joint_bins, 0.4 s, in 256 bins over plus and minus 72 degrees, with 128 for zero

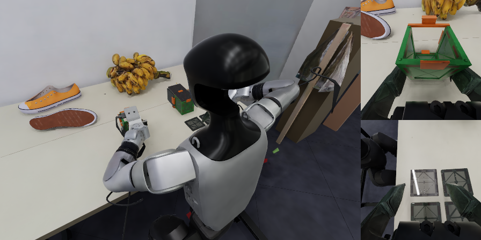R joints -33 -95 50 -8 45 -6 55, 210 -187 49, 7 64 -77, 99 -11 0, 81. L joints -48 37 -45 4 -69 23 42, 417 85 44, 88 -10 -46, -12 -99 -1, 73. Camera -175 232 572, 62 -43 -66, -57 -83 0

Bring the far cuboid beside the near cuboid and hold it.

139 118 129 111 161 133 74 255 128 126 126 132 130 126 127 187
